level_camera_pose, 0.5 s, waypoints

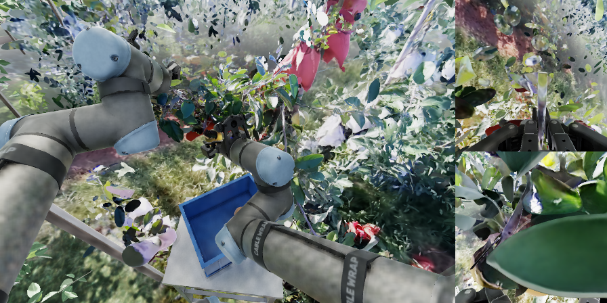R -61 453 482, -50 42 76, 84 0 55, 77. L -178 298 545, 5 62 78, 64 -62 45, 10. Camera 1755, -3 73 68, 100 4 0
R485613371450542576584500555077 L456574386505562578564438545010

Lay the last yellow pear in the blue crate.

R482615374450542576584500555073 L455575386505562578564438545000
